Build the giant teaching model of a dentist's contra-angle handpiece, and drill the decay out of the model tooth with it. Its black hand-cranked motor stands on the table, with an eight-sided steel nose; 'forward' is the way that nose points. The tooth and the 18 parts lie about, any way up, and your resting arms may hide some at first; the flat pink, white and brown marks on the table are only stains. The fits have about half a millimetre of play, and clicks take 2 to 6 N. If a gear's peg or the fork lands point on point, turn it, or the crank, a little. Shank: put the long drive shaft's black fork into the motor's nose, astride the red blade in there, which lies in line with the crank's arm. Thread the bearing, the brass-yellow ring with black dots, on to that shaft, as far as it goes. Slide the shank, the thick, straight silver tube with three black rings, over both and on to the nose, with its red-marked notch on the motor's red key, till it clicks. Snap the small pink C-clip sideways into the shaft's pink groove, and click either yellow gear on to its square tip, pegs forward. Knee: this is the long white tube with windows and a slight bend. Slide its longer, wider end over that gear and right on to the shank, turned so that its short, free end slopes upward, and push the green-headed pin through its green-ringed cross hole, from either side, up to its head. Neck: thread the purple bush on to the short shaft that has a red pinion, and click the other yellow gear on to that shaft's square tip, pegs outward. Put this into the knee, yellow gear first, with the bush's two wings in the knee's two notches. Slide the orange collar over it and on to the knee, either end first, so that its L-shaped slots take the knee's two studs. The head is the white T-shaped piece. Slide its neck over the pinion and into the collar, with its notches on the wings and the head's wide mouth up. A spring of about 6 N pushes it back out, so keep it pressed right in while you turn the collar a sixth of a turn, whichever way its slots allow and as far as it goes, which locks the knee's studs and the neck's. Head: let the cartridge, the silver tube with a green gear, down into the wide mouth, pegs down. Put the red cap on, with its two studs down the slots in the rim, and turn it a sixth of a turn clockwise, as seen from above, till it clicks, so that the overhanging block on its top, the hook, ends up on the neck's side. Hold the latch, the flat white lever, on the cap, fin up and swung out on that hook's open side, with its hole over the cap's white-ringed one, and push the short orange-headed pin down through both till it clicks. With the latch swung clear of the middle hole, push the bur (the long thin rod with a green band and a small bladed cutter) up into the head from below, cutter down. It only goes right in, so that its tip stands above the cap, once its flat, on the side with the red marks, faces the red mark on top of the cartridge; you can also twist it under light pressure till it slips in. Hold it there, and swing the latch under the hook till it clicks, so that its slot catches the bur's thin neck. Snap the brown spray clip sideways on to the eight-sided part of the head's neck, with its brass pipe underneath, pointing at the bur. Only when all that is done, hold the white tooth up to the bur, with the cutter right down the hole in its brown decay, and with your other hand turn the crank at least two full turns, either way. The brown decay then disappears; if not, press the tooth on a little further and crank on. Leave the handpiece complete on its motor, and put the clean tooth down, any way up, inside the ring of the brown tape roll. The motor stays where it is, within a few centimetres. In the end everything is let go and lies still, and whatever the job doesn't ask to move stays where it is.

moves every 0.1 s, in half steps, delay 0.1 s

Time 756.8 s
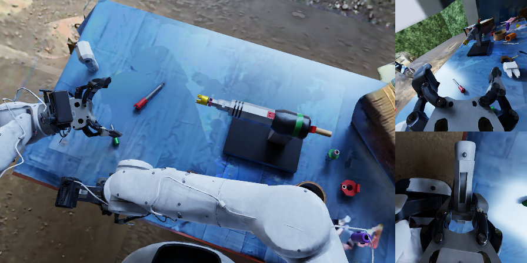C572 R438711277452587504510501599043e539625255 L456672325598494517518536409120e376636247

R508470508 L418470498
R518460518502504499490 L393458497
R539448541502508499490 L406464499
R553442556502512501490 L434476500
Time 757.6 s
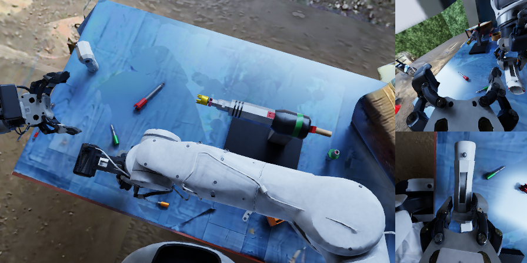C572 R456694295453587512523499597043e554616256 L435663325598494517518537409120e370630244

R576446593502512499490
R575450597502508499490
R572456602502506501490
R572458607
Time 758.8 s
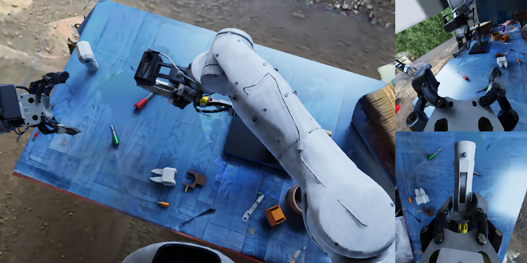C572 R486679335454587516529498596043e552611257 L434663325598495517518537409120e370630244

hold
hold
R496498499
hold
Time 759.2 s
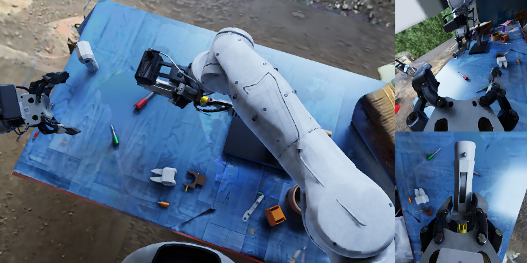C572 R486679336454587516529498596043e551611257 L434663325598495517518537409120e370630244

hold
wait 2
R500500500501498502490
R502500499501498504490
R504502499500496508490
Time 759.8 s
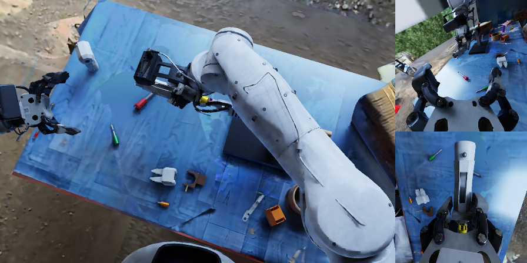C572 R485678335452587515528499596043e552612257 L434663325598495517518537409120e370630244

R508502498501494510490
R510502499500496508490
R512502499501498504490
R506502498
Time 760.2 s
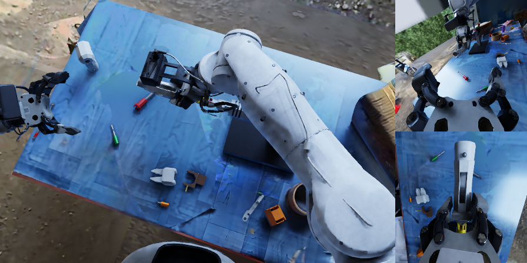C572 R486678335447584514525500597043e554613257 L434663325598495517518537409120e370630244

hold
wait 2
R506502500499500498490
R510504499498500494490
R514502498
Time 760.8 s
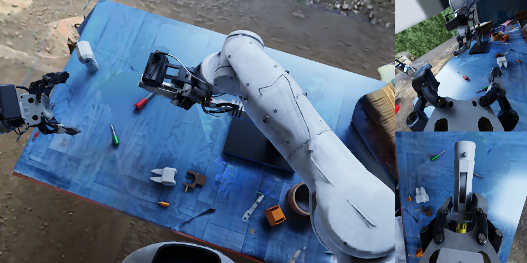C572 R488679335448585514525500597043e555613256 L434663325598495517518537409120e370630244

R512500499
R512498497
R513498496
R513498496
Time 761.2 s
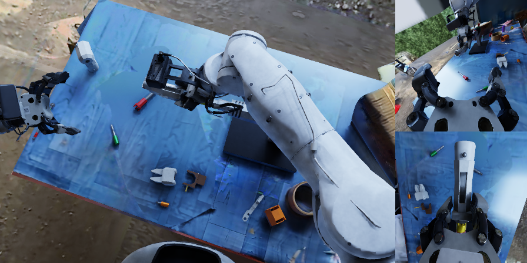C572 R490679334449585513525500597043e557612256 L434663325598495517518537409120e370630244

R514498498
R516500498
R516500498
R514500498
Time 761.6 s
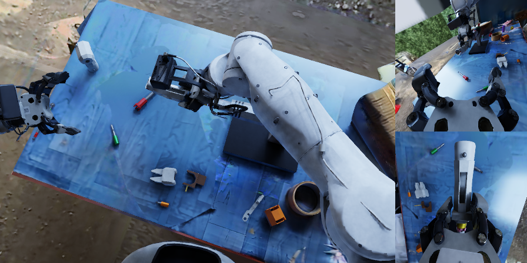C572 R492679333448585513525500597043e560612256 L434663325598495517518537409120e370630244

R516500498
R520502496
R522504498
R518502497
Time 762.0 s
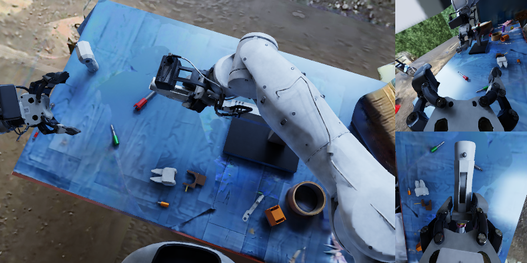C572 R494679333448584514525500597043e563611255 L434663325598495517518537409120e370630244

R517502495
R515502496
R516502498
R518502497
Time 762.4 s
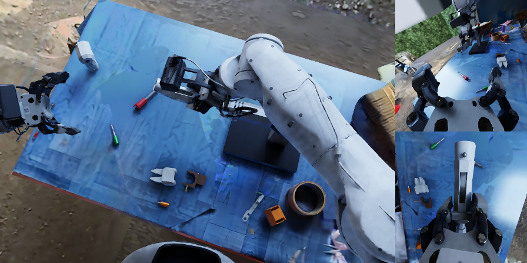C572 R497679332448585514525500597043e565611254 L434663325598495517518537409120e370630244

R516502498
R515502496
R517502495
R516502498
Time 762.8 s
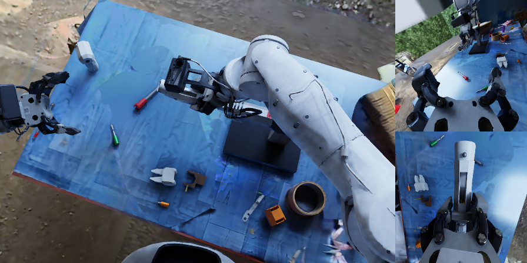C572 R499679331448585513525500597043e567611254 L434663325598495517518537409120e370630244

R516502498
R517500495
R517500495
R515500496
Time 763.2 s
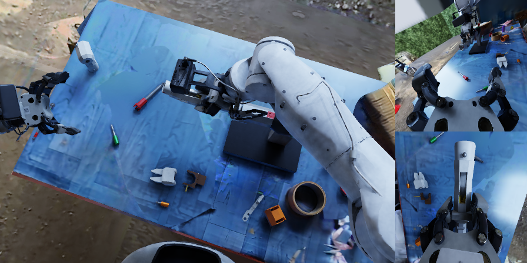C572 R502679330448585514525500597043e570611253 L434663325598495517518537409120e370630244

R516502498
R516502498
R520504496
R524504495
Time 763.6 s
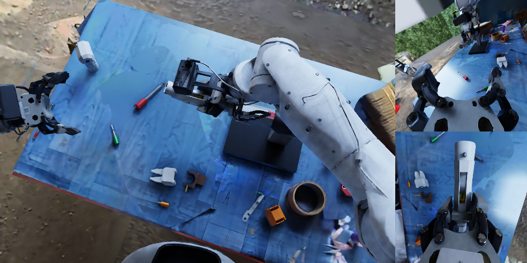C572 R503678330448584514525500597043e572610252 L434663325598495517518537409120e370630244

R520504496
R520504496
R522504496
R522504496
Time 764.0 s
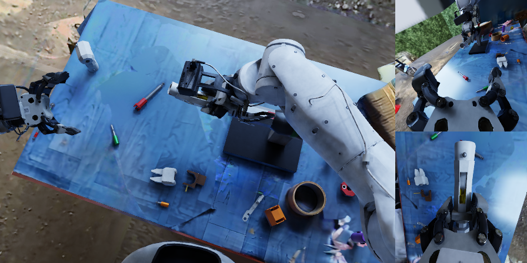C572 R505678329447584514525500597043e574610252 L434663325598495517518537409120e370630244

R500500500500500500490
R500500500
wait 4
R504500499
R506500498
R506500498
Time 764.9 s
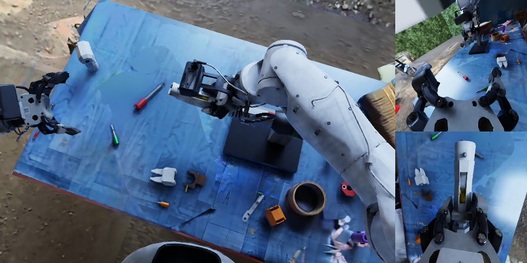C572 R505678329447584514525500597043e574610251 L434663325598495517518537409120e370630244

R507502502500498500490
R506504507498496501490
R507506509
R508504506499508496490
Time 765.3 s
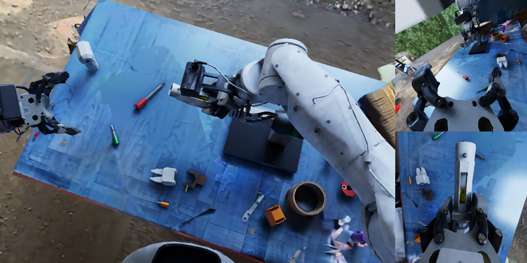C572 R505678329446583511522501598043e574610251 L434663325598495517518537409120e370630244

R509498495502516493490
R509494487502514493490
R506494486501502498490
R506502498501492502490
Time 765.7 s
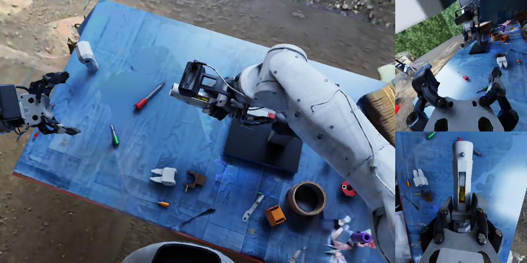C572 R506678327450585517530499595042e576609250 L434663325598495517518537409120e370630244

R507508510500486506490
R505508511500492506490
R510502506502508499490
R511500495505516495490
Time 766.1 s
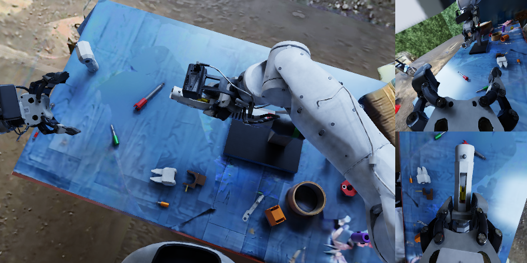C572 R506678328446583514525500597042e577610250 L434663325598495517518537409120e370630244

R511494487504516493490
R508496485501502498490
R507502496499488502490
R509506510499488504490
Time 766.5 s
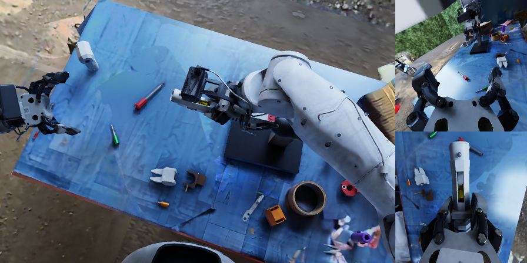C572 R508678326448584516527498596041e580609248 L434663325598495517518537409120e370630244

R507508510501500504490
R509502504504512499490
R508502500501512498490
R508496492
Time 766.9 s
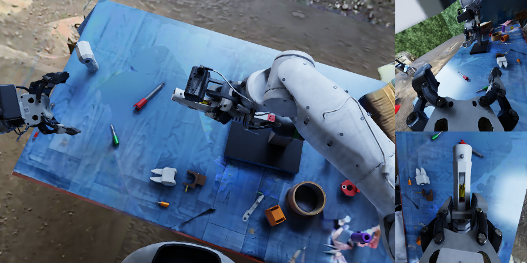C572 R508677326447583518529497596041e581610248 L434663324598495517518537409120e370630244

R509498495
R509504504
R500500500
R500500500
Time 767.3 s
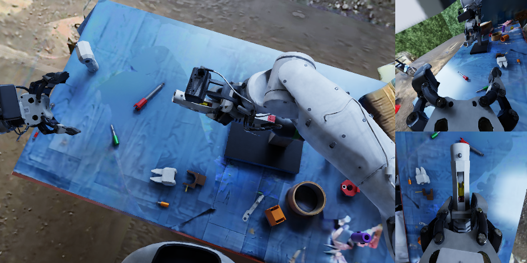C572 R508678325447583518529498596041e581609248 L434663325598495517518537409120e370630244

hold
hold
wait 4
R500500500500496500490
R499500498499494498490
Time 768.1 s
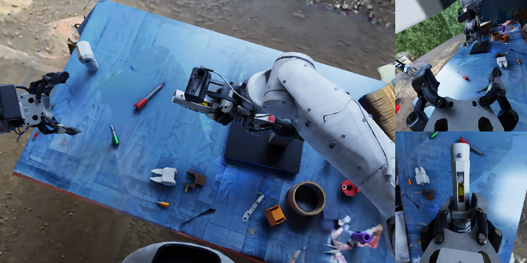C572 R508677325447583517529498596041e581609248 L434663325598495517518537409120e370630244

R504500499
R506500498
R510500499
R512500499
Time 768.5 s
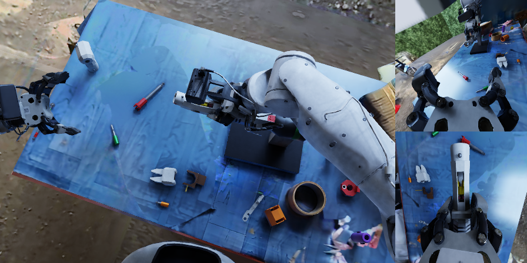C572 R509678325447583516527498596041e581609248 L434663324598495517518537409120e370630244

R510500499
R510500499
R500500500500500500490
hold
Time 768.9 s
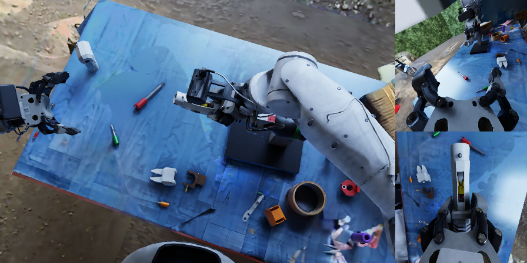C572 R509677325447583516527498596041e582609248 L434663324598495517518537409120e370630244

hold
hold
R502500499500500500516
R502500499500500500516
R502500499500500500514
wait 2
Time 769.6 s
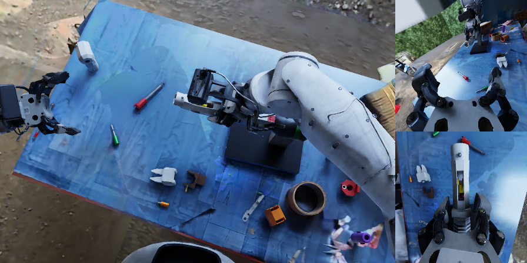C572 R509677325447583517527498596055e582609247 L434663324598495517518537409120e370630244

hold
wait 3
R504494499 L505512496503504510460
R508488498 L510524491507508519460
R522468496 L515536487515516537460
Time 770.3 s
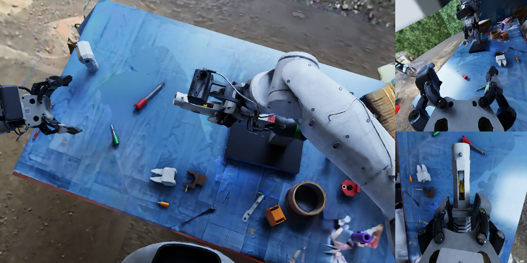C572 R510677324447583516527498596055e583608247 L435666323599501514513539409090e370629244

R533450493 L517546485521522552460
R560432498501504502540 L517538487526524557460
R579424501499508502540 L517536487527524559470
R602420509499514502540 L517532487527526559486
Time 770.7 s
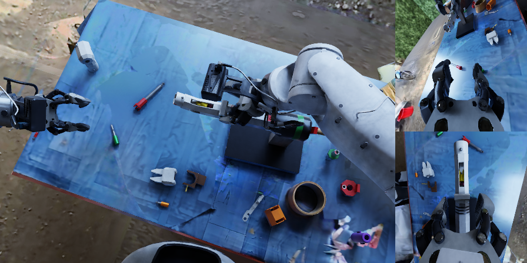C572 R521665323447583516529500596087e589604242 L438677320592540502479552417039e369624246

R611418510499516504534 L517530487525526559495
R616420513497518505522 L517530487525526559500
R613422512497516505510 L517528487525526558500
R584442512499512502500 L517530487525526558500
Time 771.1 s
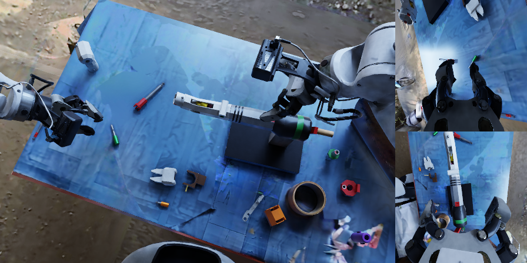C572 R542650324446582519538504593120e595598236 L439685317565576498443547433035e369619249

R563460509500510500500 L521530486525528559500
R528482503 L525534485525528559500
R513492503 L525534485525528558500
L522540481523528558500
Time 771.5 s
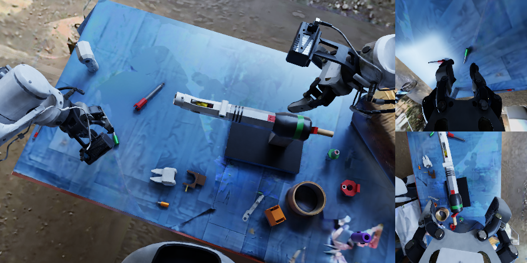C572 R550645325446582521541503591120e597596234 L443693315529596504417527451035e375612256

L512544484526528563500e597380585
L506538486522524554500e594410569
L498526492516518541500
Re501512502 L499512496507508519500
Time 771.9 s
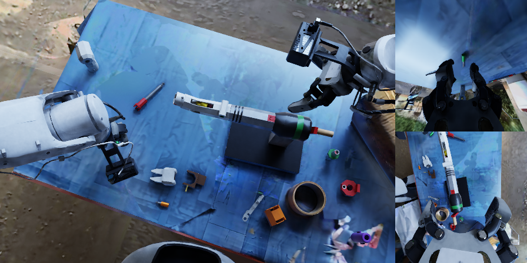C572 R550645325446582521542504591120e597596234 L445701312496599516406502466035e387597267

Re502512501 L503504497501504504500
hold
hold
L501498504
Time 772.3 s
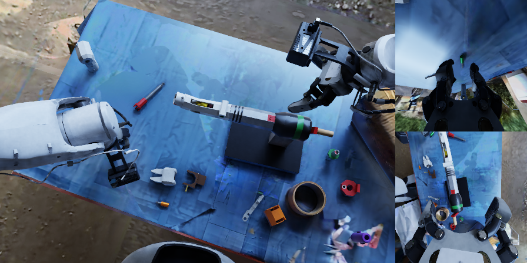C572 R550644325446582521541504591120e597597234 L445701311495599516405500467035e391596269

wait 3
L499508504
L498518507500498500500
L496532507500496500500
L494542510501494502500e532498516
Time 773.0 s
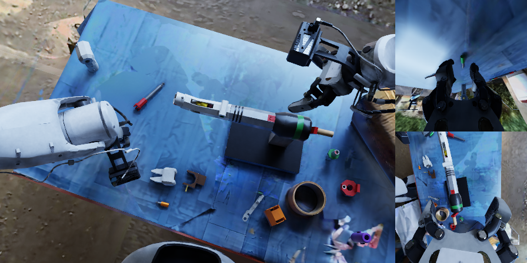C572 R550645325446582521542504591120e597597234 L445704313495598517406501467035e393597270

L495544505e538492518
L492536508
L493524506
L496518501
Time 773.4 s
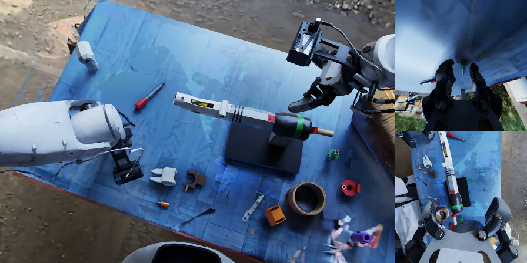C572 R550645325446582521542504591120e597597234 L444711314494598516406500465035e397597273

L498510501e521486507
L500504500e518482505
L497500503500500500466
L498500501500500500466
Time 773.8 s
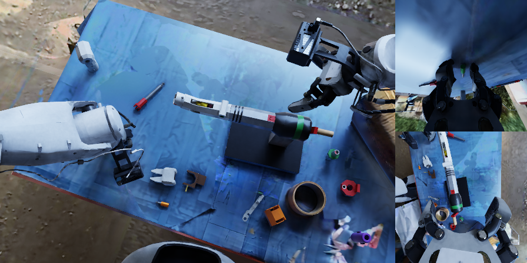C572 R550645325446582521542504591120e597597234 L445713314494599516406500465023e400596274

L498500501500500500478
L498500501500500500490
L500500500500500500490
L500500500500498500490
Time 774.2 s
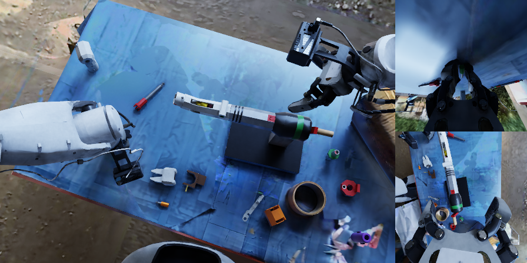C572 R550645325446582521542504591120e597597234 L444713314494599516406500465011e400596274

hold
hold
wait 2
L500488500
L500478500
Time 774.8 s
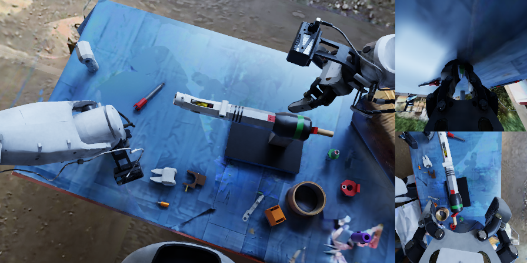C572 R550645325446582521542504591120e597597234 L444712314494599516407500464011e400594273

L524458495501504496490
L546444487502508491490e515446496
L583438479504518484490e524440495
L601438476507526481490
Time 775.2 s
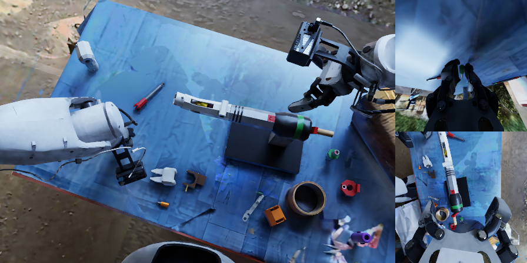C572 R550645325446582521542504591120e597597234 L453702312500598518405506469011e400589272

L612442469507530473490
L616442469506532469490
L614444468506532469490
L612444469508534469490
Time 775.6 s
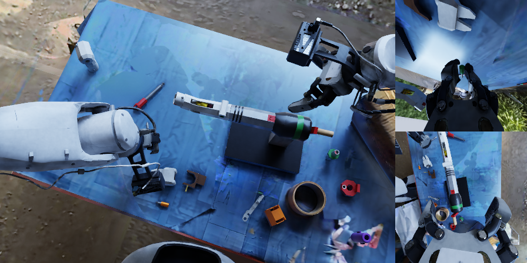C572 R550645325446582521542504591120e597597234 L476691307524595520404526491011e402583272

L613444466508534469490
L613444466506532471490
L613444466505528474490
L611446467506526476490e524510512
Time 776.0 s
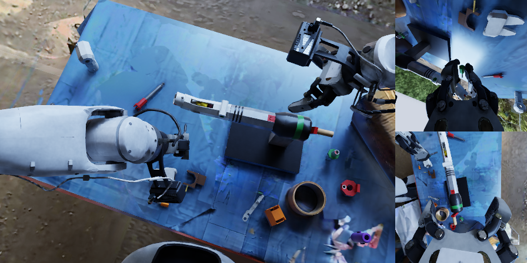C572 R550645325446582521542504591120e597597234 L498680300547587516412546513011e404582272

L585460486504518484490e524514512
L563472503501510489490
L533486515503506495490
L515496515
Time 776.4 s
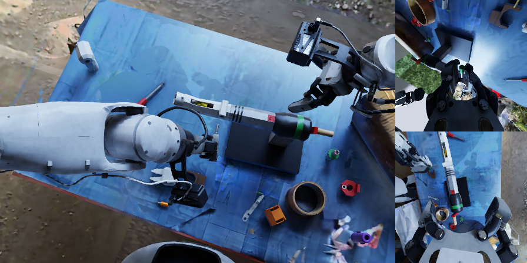C572 R550645325446582521542504591120e597597234 L512674300556582513418553522011e408584274

L503500510
hold
hold
hold
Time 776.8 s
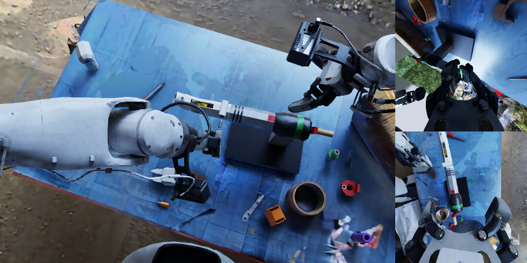C572 R550645325446582521542504591120e597597234 L512674301556582513418553522011e410584274

L502502501
L502504506498500501490
L502504508
L500502508
L503502510
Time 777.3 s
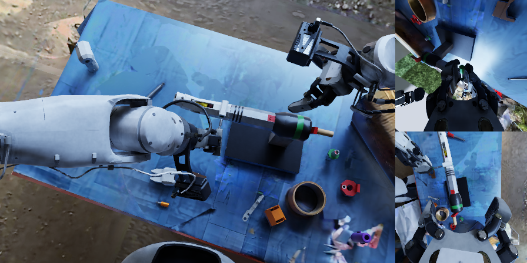C572 R550645325446582521542504591120e597597234 L512674302556582513418553522011e410584274

L504502513
L503502512
L501500510
L501500512
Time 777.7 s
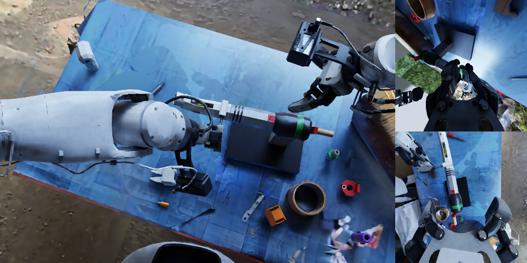C572 R550645325446582521542504591120e597597234 L513674305556582513418553521011e411584275

L503500512
L503500512
L504500513
L503500512
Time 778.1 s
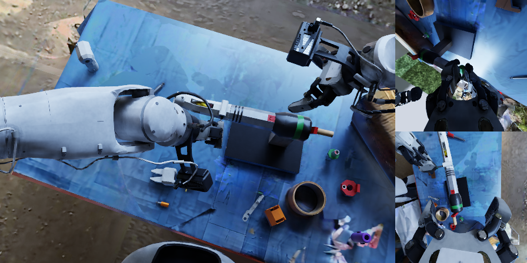C572 R550645325446582521542504591120e597597234 L513674307556582512418553521011e412585275

L503500512
L504500513
L503500512
L503500512
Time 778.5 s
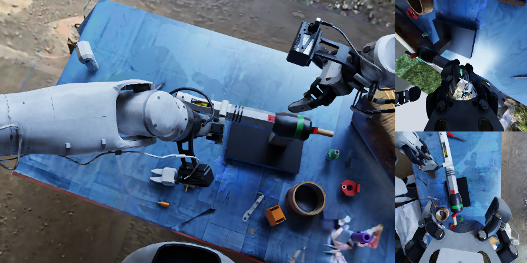C572 R550645325446582521542504591120e597597234 L514674309556582512418553521011e413585275

L504500513
L504500513
L504500513
L504500513
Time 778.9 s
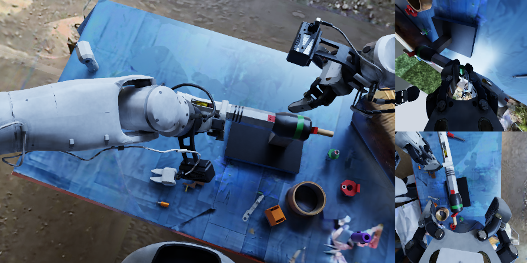C572 R550645325446582521542504591120e597597234 L515674312556582512418553521011e415585276

L503500512
L503500512
L504500513
L504500515
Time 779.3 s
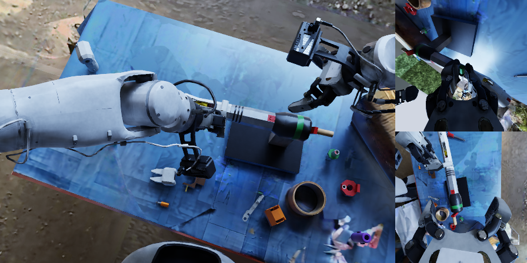C572 R550645325446582521542504591120e597597234 L515674313556582511418553521011e416585276

L500500500500500500490
L500500500
hold
hold
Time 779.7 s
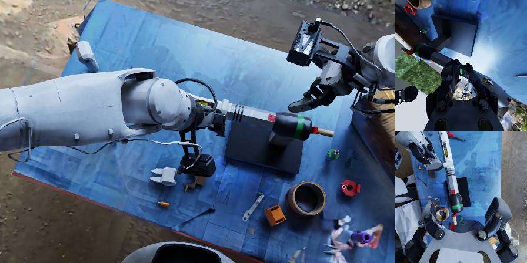C572 R550645325446582521542504591120e597597234 L515674313556582511418553521011e416585276

hold
L501500502500500500516
L501500502500500500516
L501500502500500500513
hold
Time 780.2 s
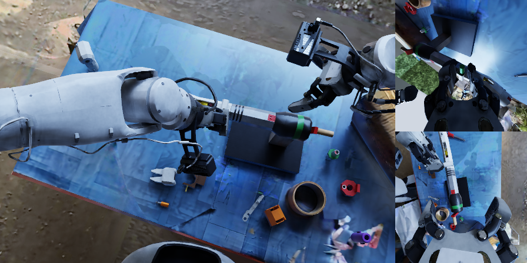C572 R550645325446582521542504591120e597597234 L515674314556582511418553521025e416585276

hold
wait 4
L495496497
L493490496
L478472496
